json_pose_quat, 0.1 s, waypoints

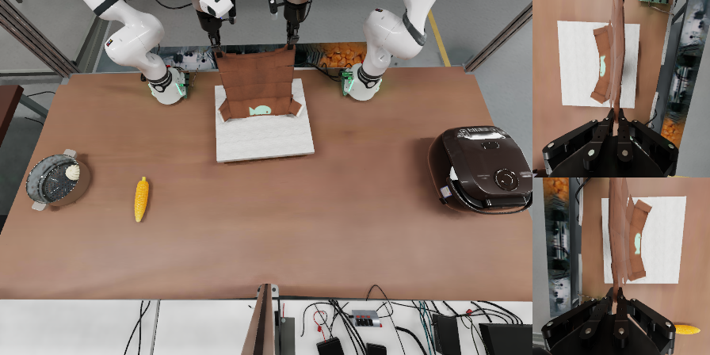R 92 -172 369, 0 2 -100, 99 10 0, 12. L 62 108 373, 0 -4 -100, -99 -13 0, 12. Camera 853 20 1052, -33 -1 -94, 0 100 -1
{"right": {"position": [0.092, -0.172, 0.369], "rotation": [0.007, -0.670, -0.743, -0.007], "gripper": 0.012}, "left": {"position": [0.062, 0.108, 0.373], "rotation": [0.013, 0.752, -0.659, 0.014], "gripper": 0.012}}

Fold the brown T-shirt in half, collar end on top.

{"right": {"position": [0.115, -0.164, 0.448], "rotation": [0.000, -0.659, -0.752, -0.002], "gripper": 0.000}, "left": {"position": [0.085, 0.113, 0.450], "rotation": [0.006, 0.753, -0.659, 0.003], "gripper": 0.000}}
